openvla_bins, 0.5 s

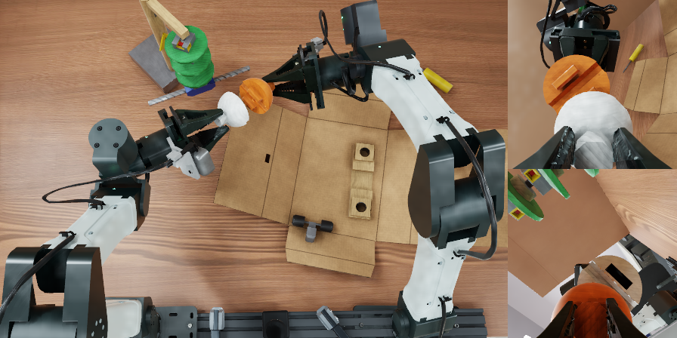R 28 -149 769, -97 17 15, 23 78 58, 22. L -60 -81 747, 89 -42 17, 26 78 57, 21. Camera 890, -5 -32 -95

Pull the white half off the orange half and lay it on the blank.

128 128 128 129 128 129 0 128 128 128 128 128 128 0
